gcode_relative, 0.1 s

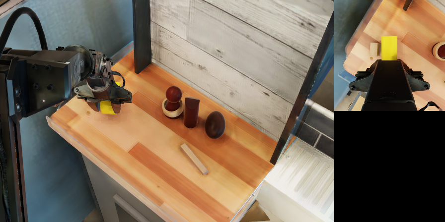R 308 233 44, 20 15 -97, 60 -80 0, 29. Camera 38 -166 672, 43 40 -81, 68 -74 0

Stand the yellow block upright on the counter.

G91 G1 X-0.5 Y-0.4 Z8.8 A-0.2 B0.3 C0.0 S0.0
